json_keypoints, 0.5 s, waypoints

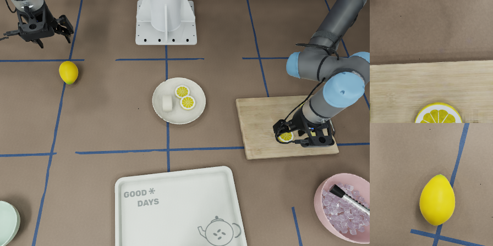R 240 -385 139, -7 -3 -100, 24 -97 1, 87. L 566 419 35, -1 0 -100, -1 -100 0, 80. Camera 854 -1 801, -41 7 -91, 6 100 5
{"right": {"points": [247.8, -381.7, 258.8, 227.0, -333.3, 138.5, 252.7, -437.0, 139.8]}, "left": {"points": [567.3, 418.4, 154.7, 565.9, 368.7, 34.5, 567.0, 468.7, 34.8]}}

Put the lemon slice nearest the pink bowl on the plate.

{"right": {"points": [248.1, -381.8, 259.3, 227.1, -333.1, 139.0, 253.0, -437.5, 140.3]}, "left": {"points": [564.9, 417.4, 143.6, 564.6, 386.0, 23.5, 565.4, 449.0, 23.6]}}
